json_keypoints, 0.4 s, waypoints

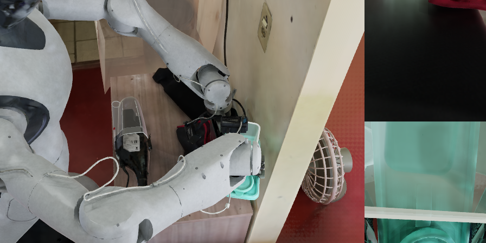R 540 -184 262, 25 42 -87, 95 -26 15, 110. L 553 9 124, 20 -13 -97, -4 99 -14, 42. Camera 286 -775 1257, 10 61 -79, 99 -15 0
{"right": {"points": [509.8, -234.8, 366.8, 478.2, -167.3, 252.5, 602.1, -200.5, 272.4]}, "left": {"points": [529.7, 24.4, 240.6, 552.2, 39.1, 119.7, 554.5, -21.7, 128.3]}}

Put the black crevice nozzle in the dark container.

{"right": {"points": [509.7, -234.8, 366.7, 497.3, -172.4, 255.5, 582.8, -195.4, 269.2]}, "left": {"points": [528.1, 25.1, 252.4, 550.0, 40.6, 131.3, 552.2, -21.6, 140.1]}}
